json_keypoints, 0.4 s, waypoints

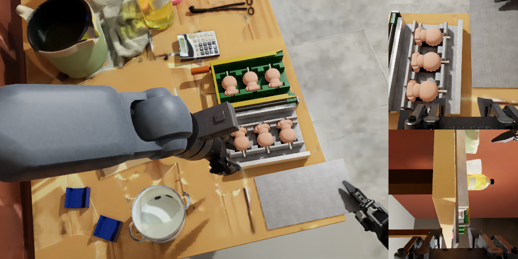R 344 -288 1, 78 63 0, 0 0 100, 33. L 378 -36 107, 9 -41 -91, -97 -22 0, 42. Camera 158 -8 868, 35 8 -93, 3 -100 -7
{"right": {"points": [250.6, -363.7, 0.3, 344.1, -288.3, -25.9, 343.9, -288.4, 27.5]}, "left": {"points": [367.2, 12.9, 216.4, 347.6, -42.8, 107.4, 408.5, -28.8, 107.2]}}

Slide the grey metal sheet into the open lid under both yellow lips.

{"right": {"points": [250.8, -363.8, 0.5, 344.2, -288.4, -25.2, 344.0, -288.4, 27.0]}, "left": {"points": [374.1, 15.5, 218.7, 354.0, -40.4, 109.6, 416.2, -26.0, 109.5]}}
